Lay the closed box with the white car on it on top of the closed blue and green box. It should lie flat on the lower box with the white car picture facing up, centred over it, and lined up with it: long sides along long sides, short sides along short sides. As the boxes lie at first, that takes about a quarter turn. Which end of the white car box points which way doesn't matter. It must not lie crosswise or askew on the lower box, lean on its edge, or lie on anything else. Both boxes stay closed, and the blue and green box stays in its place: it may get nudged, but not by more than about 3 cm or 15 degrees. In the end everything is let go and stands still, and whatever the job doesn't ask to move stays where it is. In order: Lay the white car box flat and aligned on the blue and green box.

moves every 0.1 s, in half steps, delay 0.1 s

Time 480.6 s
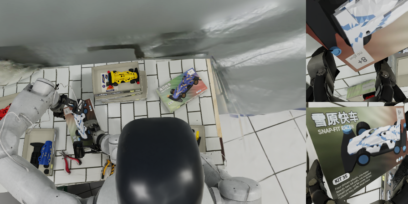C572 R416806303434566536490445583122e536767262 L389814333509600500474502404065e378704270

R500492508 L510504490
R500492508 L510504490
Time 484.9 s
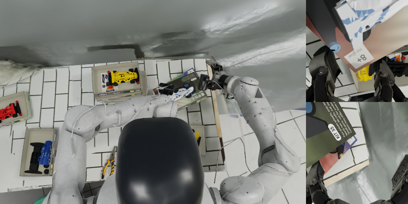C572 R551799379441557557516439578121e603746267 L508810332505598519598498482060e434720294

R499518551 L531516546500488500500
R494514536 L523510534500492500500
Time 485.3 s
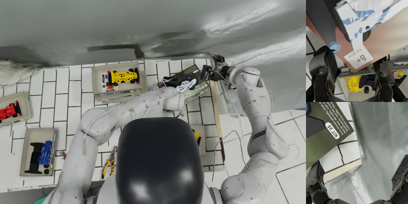C572 R555802390441557557516439578121e595744278 L514814340504598519599498489060e446723292

R482528498 L503524505
R481530494 L502524502
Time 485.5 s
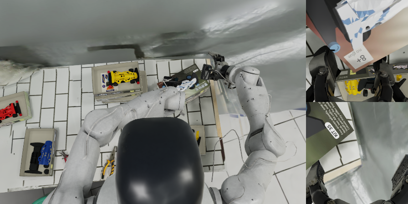C572 R555804391441557557516439578121e593744280 L514816341504598520600498491060e447724292

R481526492 L502520502e515502495
R481522494 L502516502e515498497
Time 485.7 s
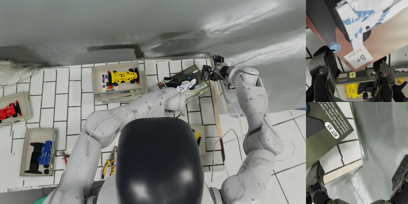C572 R555807391441557557516439578121e592744281 L514818341504598520600498491060e449725291

R481512494 L500508502
R479508491
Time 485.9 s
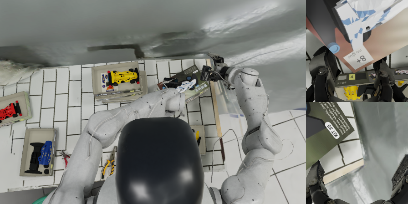C572 R555808391441557557516439578121e591744282 L514820341504598520600498491060e450725291

R479506491
R479506491
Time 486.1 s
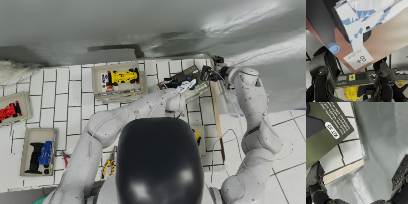C572 R555808391441557557516439578121e590744282 L514820341504598520600498491060e450725291

R479506491
R479506491
R479506491
R479506491
R479506491
R479506491
R479506491
R479506491
R479506491
R487506495
R495506497 L498500500
R500506500 L497500497500502502514
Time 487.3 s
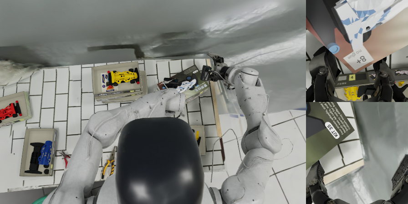C572 R555808391441557557516439578121e590744283 L514820341504598520600498491060e450725291

R505504503 L495498497500502502507
R511502507 L495494495498500502515
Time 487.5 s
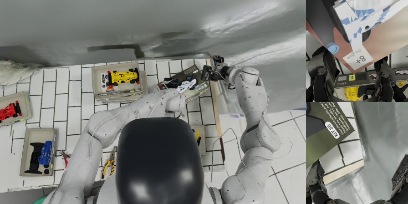C572 R556808392440557556516440578121e589743284 L515820341504598521599498490067e450725291

R514498509 L495494495498498502510
R513476507 L504474484500498502507
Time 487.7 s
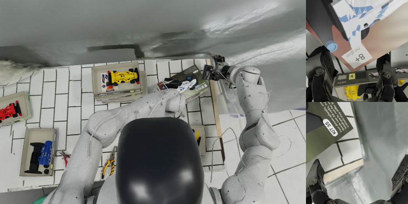C572 R557808392439557556516440578121e588742285 L515819340504598520599498489074e449724291

R509456504 L510452476
R515432499 L520430468
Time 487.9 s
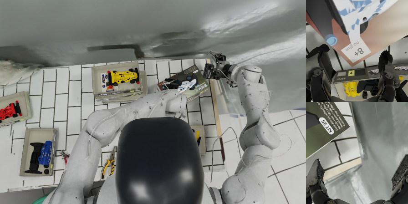C572 R558805393440557556516440579121e589741285 L515816338504598520599498490078e448723292

R518424494 L520418466
R520432492 L517428471
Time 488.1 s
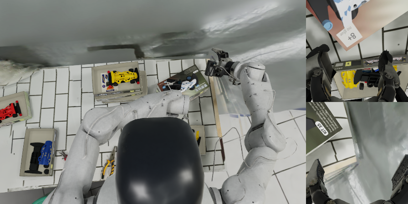C572 R559798393440557556516440579121e593740283 L518809334505598519600497491078e447719293

R518448494 L501440488505502505500e513406513
R510478494 L495468497503500505500
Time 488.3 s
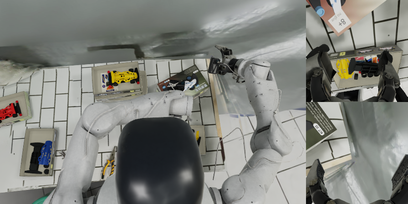C572 R561791393440557556516440578121e597739281 L521803331506598519599496491078e448710295

R503494497 L493488503
R499504496 L491500502
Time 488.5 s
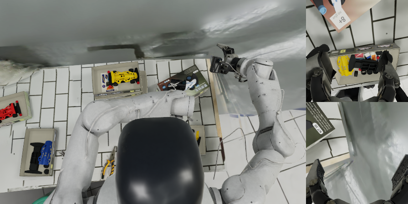C572 R562789393440557556516440578121e599738280 L521800331505598520599497490078e449705296

R501506496 L492502500
R501506496 L492502500
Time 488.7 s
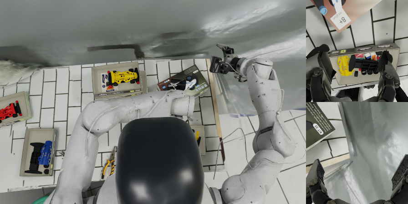C572 R562789393440557556516440578121e599738280 L521800331505598520599497490078e449705296

R501504496 L492502500
R500504498 L494500501
L496500499
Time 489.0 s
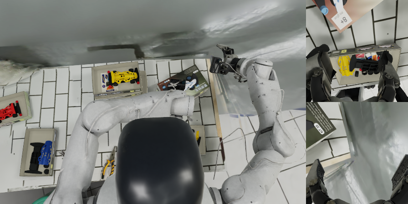C572 R562789392440557556516440578121e599738280 L520800331504598520599498490078e449705296

hold
hold
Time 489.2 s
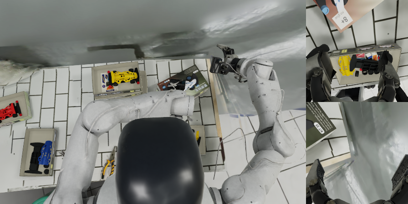C572 R562789392440557556516440579121e599738280 L520800331504598520600498490078e449705296

hold
hold
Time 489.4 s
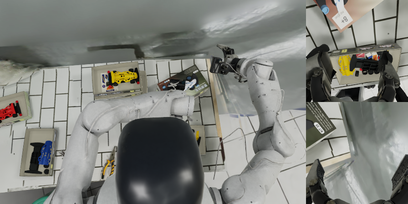C572 R562789392440557556516440579121e599738280 L520800331504598520600498490078e449705296

hold
hold
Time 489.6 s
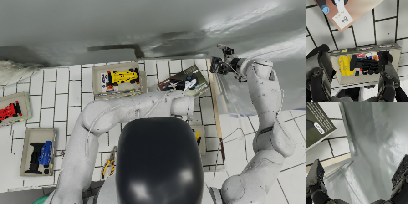C572 R562789392440557556516440579121e599738280 L520800331504598520600498490078e449705296

hold
hold
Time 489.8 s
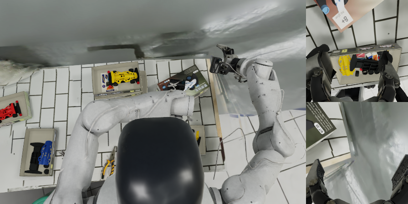C572 R562789392440557556516440579121e599738280 L520800331504598520600498490078e449705296

hold
hold
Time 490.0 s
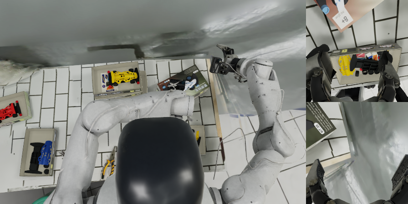C572 R562789392440557556516440579121e599738280 L520800331504598520600498490078e449705296

hold
hold
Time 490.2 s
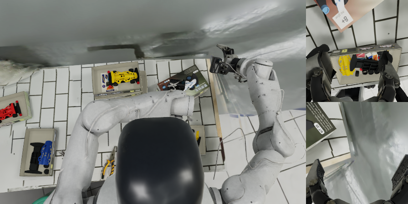C572 R562789392440557556516440579121e599738280 L520800331504598520600498490078e449705296

done
